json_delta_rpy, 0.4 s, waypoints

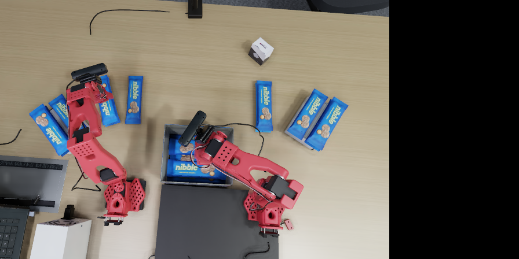R 113 -6 71, 10 16 -98, -99 -3 -11, 42. L 253 295 29, 21 10 -97, -37 93 1, 35. Camera 3 -3 700, 25 2 -97, 7 -100 0

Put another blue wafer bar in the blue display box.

{"right": {"position": {"x": -4.1, "y": 1.9, "z": 5.0}, "rotation": {"roll": -2.3, "pitch": 1.5, "yaw": -0.3}, "grip": 0.21}, "left": {"position": {"x": -1.2, "y": -1.2, "z": 42.4}, "rotation": {"roll": -0.5, "pitch": 1.2, "yaw": -0.3}, "grip": 0.25}}
